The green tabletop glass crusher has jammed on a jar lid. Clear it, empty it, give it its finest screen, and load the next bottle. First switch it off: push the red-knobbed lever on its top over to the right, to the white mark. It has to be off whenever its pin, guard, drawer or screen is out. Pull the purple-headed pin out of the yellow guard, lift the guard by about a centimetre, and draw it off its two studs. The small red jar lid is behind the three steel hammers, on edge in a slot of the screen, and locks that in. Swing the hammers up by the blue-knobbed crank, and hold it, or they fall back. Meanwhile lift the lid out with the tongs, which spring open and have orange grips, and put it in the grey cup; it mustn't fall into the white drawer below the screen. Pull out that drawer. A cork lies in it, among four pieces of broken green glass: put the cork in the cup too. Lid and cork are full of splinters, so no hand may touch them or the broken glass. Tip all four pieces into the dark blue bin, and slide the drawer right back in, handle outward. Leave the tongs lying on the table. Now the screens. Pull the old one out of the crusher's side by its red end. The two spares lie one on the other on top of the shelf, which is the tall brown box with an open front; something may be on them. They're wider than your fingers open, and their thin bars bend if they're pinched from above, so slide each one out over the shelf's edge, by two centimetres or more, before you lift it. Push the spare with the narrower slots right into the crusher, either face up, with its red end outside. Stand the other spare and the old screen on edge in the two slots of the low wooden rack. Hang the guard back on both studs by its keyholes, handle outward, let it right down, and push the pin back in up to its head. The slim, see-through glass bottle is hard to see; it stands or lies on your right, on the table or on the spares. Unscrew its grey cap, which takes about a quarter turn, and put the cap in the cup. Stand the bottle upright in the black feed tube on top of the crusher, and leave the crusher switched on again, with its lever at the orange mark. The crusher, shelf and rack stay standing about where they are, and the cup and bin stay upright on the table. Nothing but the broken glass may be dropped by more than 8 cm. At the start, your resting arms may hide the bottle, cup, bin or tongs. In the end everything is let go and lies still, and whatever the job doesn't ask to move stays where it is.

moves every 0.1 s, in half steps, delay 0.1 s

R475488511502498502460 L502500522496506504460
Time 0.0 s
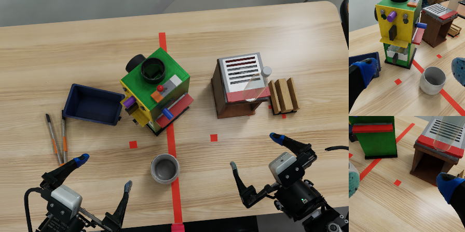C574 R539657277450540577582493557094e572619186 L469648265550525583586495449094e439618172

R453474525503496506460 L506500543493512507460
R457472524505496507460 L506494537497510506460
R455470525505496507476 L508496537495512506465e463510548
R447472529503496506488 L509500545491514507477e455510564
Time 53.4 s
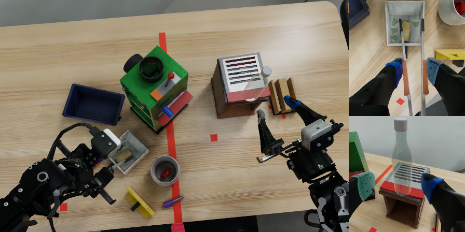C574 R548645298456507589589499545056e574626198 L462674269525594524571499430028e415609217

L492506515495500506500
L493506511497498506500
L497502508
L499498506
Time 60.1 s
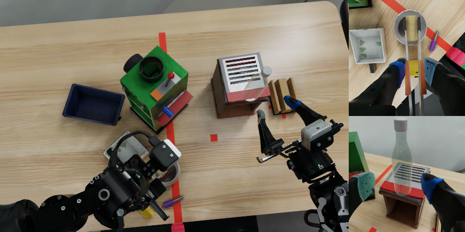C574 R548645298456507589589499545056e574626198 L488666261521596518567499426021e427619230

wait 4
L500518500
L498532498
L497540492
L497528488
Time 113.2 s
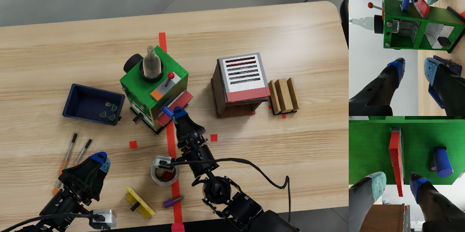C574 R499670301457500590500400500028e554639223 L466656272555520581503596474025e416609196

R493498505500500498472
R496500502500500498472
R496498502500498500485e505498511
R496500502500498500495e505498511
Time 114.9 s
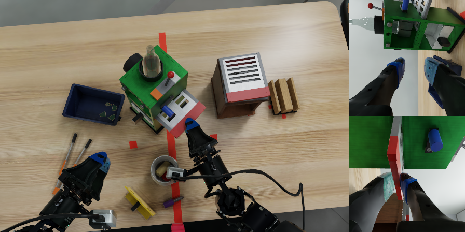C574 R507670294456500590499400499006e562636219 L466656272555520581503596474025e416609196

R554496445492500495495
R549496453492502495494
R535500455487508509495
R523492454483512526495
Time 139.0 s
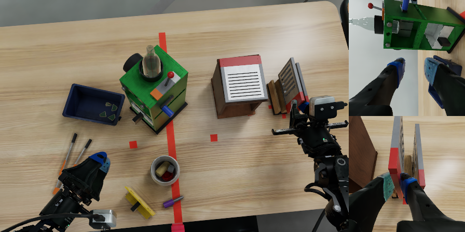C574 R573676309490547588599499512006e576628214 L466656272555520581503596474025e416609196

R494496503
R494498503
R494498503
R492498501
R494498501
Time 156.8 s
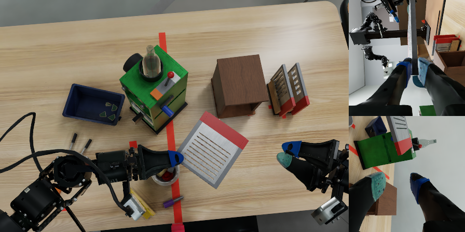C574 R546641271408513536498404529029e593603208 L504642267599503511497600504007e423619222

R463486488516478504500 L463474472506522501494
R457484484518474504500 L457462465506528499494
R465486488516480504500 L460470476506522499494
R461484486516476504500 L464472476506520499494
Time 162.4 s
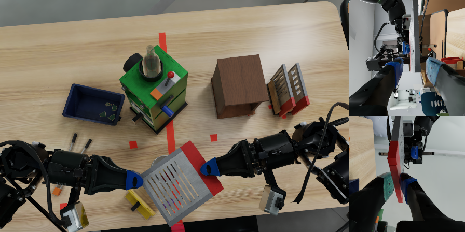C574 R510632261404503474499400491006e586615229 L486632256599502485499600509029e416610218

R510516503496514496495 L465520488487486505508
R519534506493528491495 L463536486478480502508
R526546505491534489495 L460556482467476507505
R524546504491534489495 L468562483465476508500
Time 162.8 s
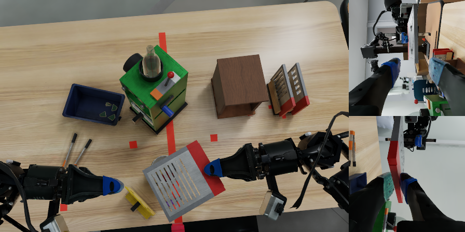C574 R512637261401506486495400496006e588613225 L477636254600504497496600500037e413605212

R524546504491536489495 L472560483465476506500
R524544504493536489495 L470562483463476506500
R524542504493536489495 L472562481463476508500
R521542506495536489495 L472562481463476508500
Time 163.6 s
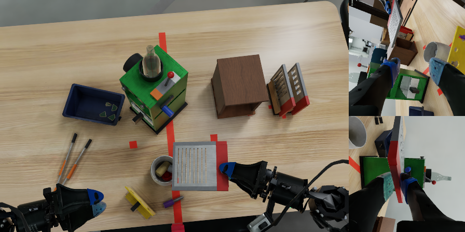C574 R521654266409521536483402513006e592607215 L466658249595518524496588453037e413604205

R500522516504538502495e477538451 L497536486466474494500
R500520522506540503495 L504532482464476494500
R498518522510538503495 L508530481465476492500
R496516524512538503495 L510526481467476491500
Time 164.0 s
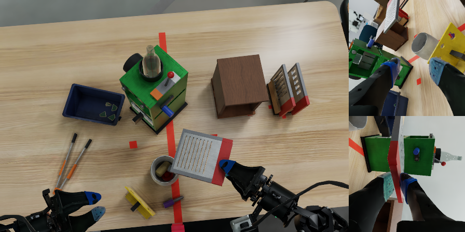C574 R522660269422520559486402514006e588613207 L464665248590522538509576436037e413605203

R495516526512540503495 L512528481467476491500
R495516526512538503495 L514530481467476489500
R493514525512538503495e436550461 L514530481467476489500
R493514525512538503495e429550466 L514532481465478490500
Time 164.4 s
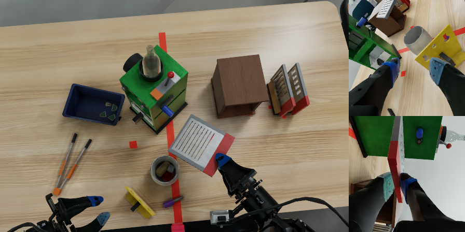C574 R521663273438515577491401511006e581621201 L465669247584525548524563426037e414606202

R491516531512540503495 L516532484467478491500
R488516535512538503495 L518532484467476489500
R474506541510522503495 L518534484467476489500
R461500544506508501495 L518534484467476491500
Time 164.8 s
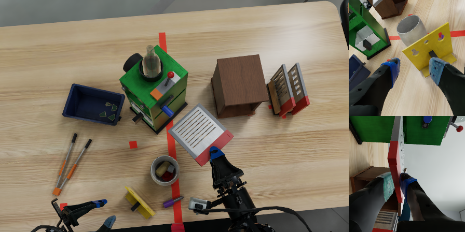C574 R519668279462508592495400507006e566631197 L466676245575532557543542420037e415608200

R473496531e492516537 L515520488479486494500
R485494512e509506529 L518522486479488492500
R494494503 L515530490473480491500
R496492504 L520534486469478491500
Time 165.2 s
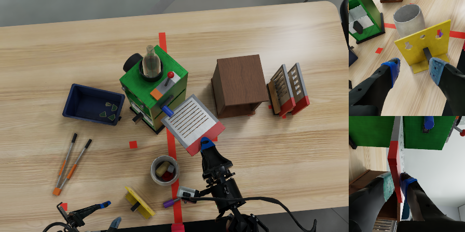C574 R515668284464507593495400506006e563634201 L468681244569538562555527421037e416610199

R498492504 L518530484473482491500
R498492504e512498517 L517522488479486492500
R500494504e516498520 L513514489486492495500
R498496502 L511512489488494497500
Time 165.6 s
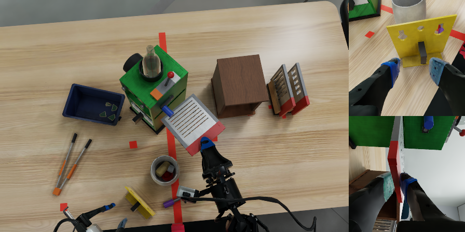C574 R515668284465507593495400505006e564634202 L470686244563545563565513426037e418613198

L513514491488492495500
L515514492486492495500
L513516489484492494500
Re514498520 L511516491486492495500
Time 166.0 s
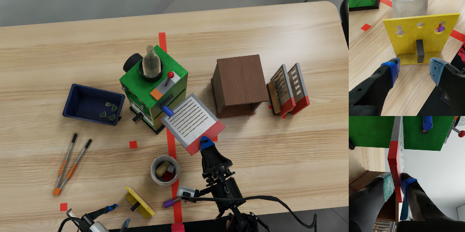C574 R515668284464506593495400505006e565634204 L471689243560548564570506429037e419614197

Re514498520 L513510491490494495500e509508487
L509506493
L503502494
L504500496
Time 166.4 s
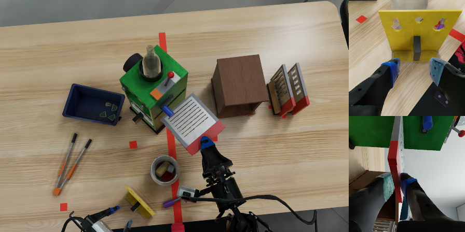C574 R515668284464506593495400504006e567633205 L472690242559551563573501432037e420615196

L505500494
L505502494
L504502496
hold
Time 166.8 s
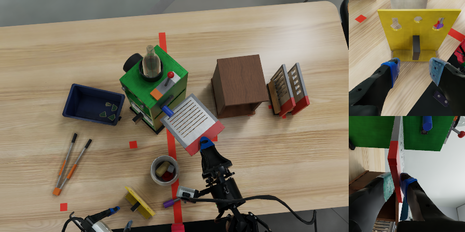C574 R514668284464506593495400504006e567633206 L472690242559551563573501432037e420615196

hold
hold
R494500503
R489500507502502502495
R487500511
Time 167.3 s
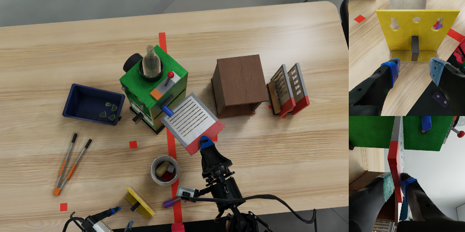C574 R514667284464506593495400504006e567633206 L472690242559551563573501432037e420616196

R485502510
R489506507e502502520
R494510503e506500521
R494510501
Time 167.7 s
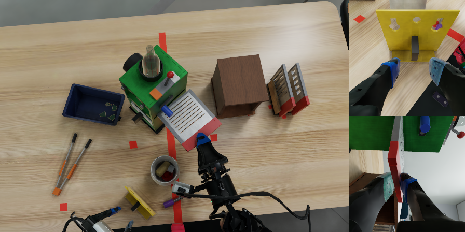C574 R512667286465504594497400503006e565634208 L472690242559551563573500431037e420616196

R496510502
R492508501
R486504503
R486504503498496500495
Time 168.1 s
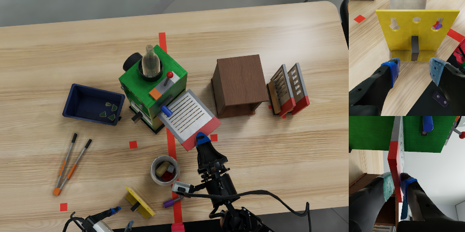C574 R512668287465504594496400503006e566635210 L472690242559551563573500431037e420616196

R484502502498492500495e506498521
R485504507500490500495e509498527
R489502511502488500495
R495502512502492500495
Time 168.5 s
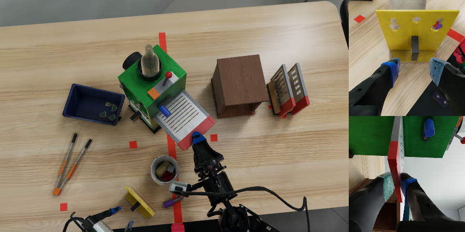C574 R510669287461505592497400504006e566635213 L472690242559551563573500431037e420616196

R499500508
hold
hold
hold
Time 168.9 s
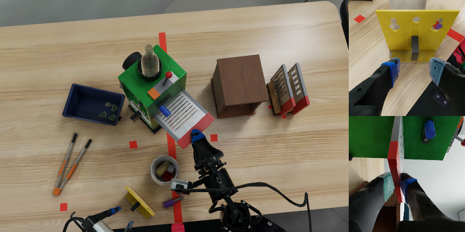C574 R509669289459505591497400504006e566635214 L472690242559551563573500431037e420616196

R500502500502500500495
R500506500504502502495
R498506502
R493504505502502502495
R493502507
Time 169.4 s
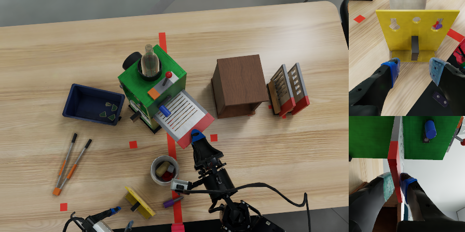C574 R509669289459502591498400502006e566635215 L472690242559551563573500431037e420616196

R491502509
R495502506
R498502504
R500502500
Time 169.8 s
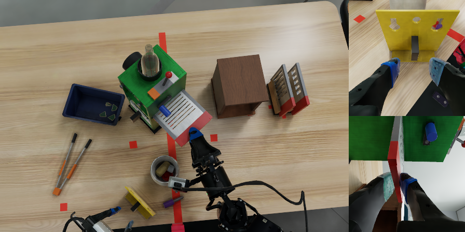C574 R508669290459502591498400501006e564636216 L472690242559551563573500431037e420616196

hold
R487504513500500502495
R473506525502502502495
R464504536
R466504537
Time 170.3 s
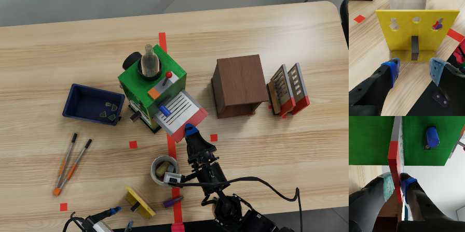C574 R505670293460500591499400500006e561637218 L472690242559551563573500431037e420616196

R475502528
R480502522
R482504520
R482502518
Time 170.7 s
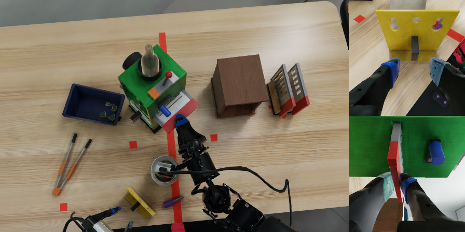C574 R500670298460500592499400499006e556638222 L472690242559551563573500431037e420616196

R486502515
R491502509
R489502509
R489504511e492498519
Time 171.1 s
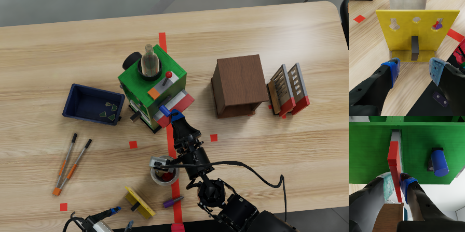C574 R498670301460500592499400499006e553639224 L472690242559551563573500431037e420616196

R489502513e492498521
R489502509
R493502505
R498504502
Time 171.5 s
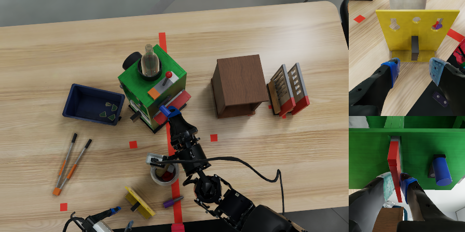C574 R496670303460500591499400499006e552639227 L472690242559551563573500431037e420616196

hold
hold
hold
hold
R498502502500500500517 L513512511
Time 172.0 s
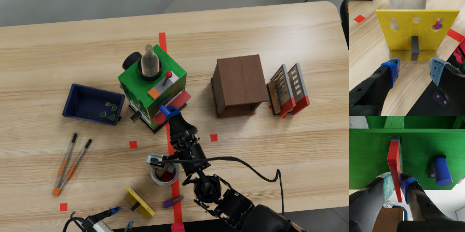C574 R496670303460499592500400499006e551639227 L472690242559551563573500431037e420616196

R498502500500500500517 L528528523
R520500482500500500513 L532530536
R540504466 L525524535
R540508468496500500500 L516516524
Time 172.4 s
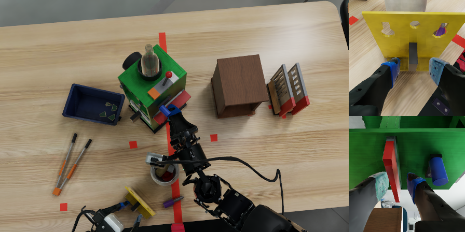C574 R497669302460499592500400499021e553638226 L477695246559550563573500432037e424621197

R533500477493496509500 L507508513
R528490483492492517500 L499502506
R530490485492492517500 L498500504
R525494491495496512500
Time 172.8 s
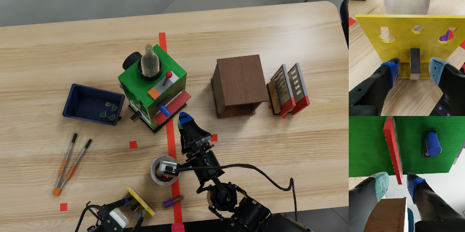C574 R503669298457500590507400503022e560637223 L479696248559550563573500432037e425623198

R519494492495496510500
R517494492495496512500e510498477
R519494494495496512500e509498473
R521496494493498511500
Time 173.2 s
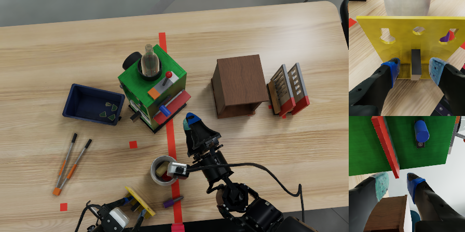C574 R506667297453499589513401506022e563636221 L479696248559550563573500432037e425623198

R517496494493496509500
R517498494495496508500
R511500495e500500482 L500500500498500500463
R505502494e496502483 L500500500498500500463
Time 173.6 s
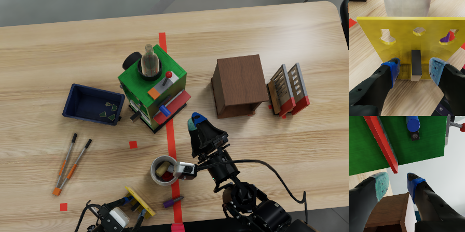C574 R509666297451500587521403511022e565635219 L479696248559550563573500432030e425623198

R504502496 L500500500500500500477
R500502496 L498500500500500500491
R500502496 L498500502500500500491
R500502496 L500498502500500498491
hold
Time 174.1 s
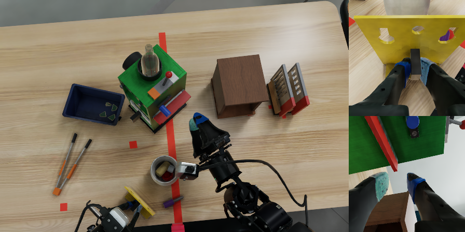C574 R509666296452500588521403511022e565635218 L479696248559551563573500431010e425623198

hold
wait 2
R500486500491498511500 L495472506
R500474500482496522500 L491442511
R502476500488498515500 L497452508
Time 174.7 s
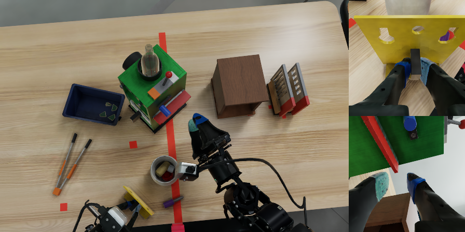C574 R509666296451501587524404514022e565635217 L478695248559551562573499431010e424622198

R502482500491498511500e502500484 L492462521
R502484500486498517500e500500482 L480462536500502500491
R504478502486500521500 L468452555
R498484502493498513500 L482464542
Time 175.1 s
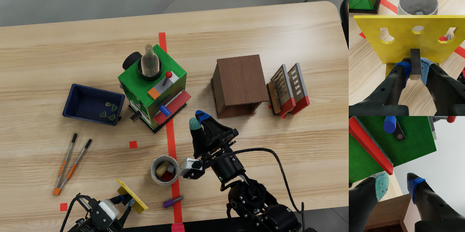C574 R509661296449503586536410525022e568634215 L474686253560552561572499431010e419615199

R500486502491498511500 L488466541
R502484502486498515500 L487462547500502498491
R502476502486496519500 L479450566504502500491
R500484500491498513500 L487466545
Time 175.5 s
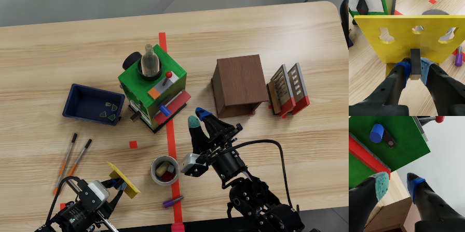C574 R509657296447505585545417532022e569633214 L471679262560552561572499430010e416612202

R502486502491498511500 L493468546
R500486502486498517500 L496466554500504498491
R502478504486496519500 L493454572
R500486500491498511500 L493468550
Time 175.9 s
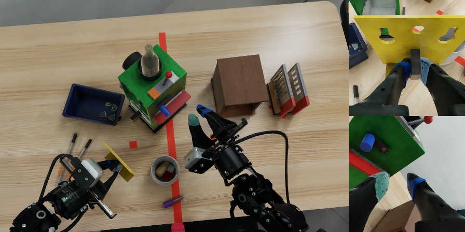C574 R509654297445506583553425540022e570632214 L469673271561551560571499429010e415611205

R500488502491498511516 L495474546
R498488502484498516516 L500472554
R502480504484498518510 L500458574
R502484504491498511500 L501470552
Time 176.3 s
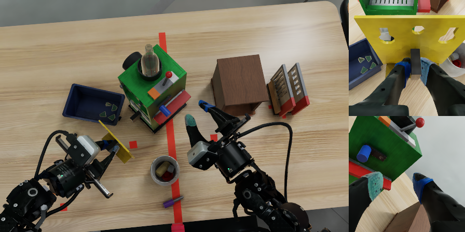C574 R508651297443507582559435547036e571632214 L468667281561551560570499429010e416612209

R502488504489498513500 L503474551502502500491e514522520
R499484506484496518500 L508474557
R499482506486496517500 L508466563
R499478508486496521500e494504497 L515480550
